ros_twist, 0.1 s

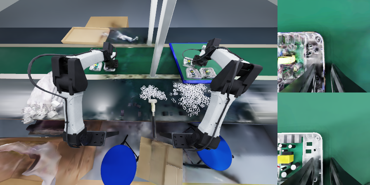R 599 -493 39, 51 -18 -84, -34 -94 0, 27. L 574 231 16, 46 1 -89, 0 -100 -1, 27. Camera 57 -5 562, 42 2 -91, 2 -100 -1

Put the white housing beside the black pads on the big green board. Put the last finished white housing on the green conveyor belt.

right_twist: {linear: {x: 0.002, y: 0.006, z: -0.020}, angular: {x: 0.00, y: 0.00, z: 0.00}}
right_gripper: {position: 0.028}
left_twist: {linear: {x: 0.002, y: 0.003, z: 0.003}, angular: {x: 0.00, y: 0.00, z: 0.00}}
left_gripper: {position: 0.028}
